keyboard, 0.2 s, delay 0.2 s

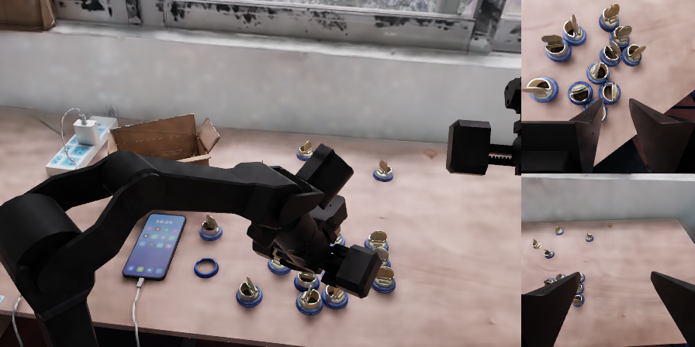R 323 344 497, 14 64 75, 98 -1 -17, 85. L 103 546 486, 41 87 28, 77 -17 -61, 30. Camera 623, 0 59 81, 100 0 0

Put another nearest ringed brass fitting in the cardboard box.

L> d4 f6 w3 x1
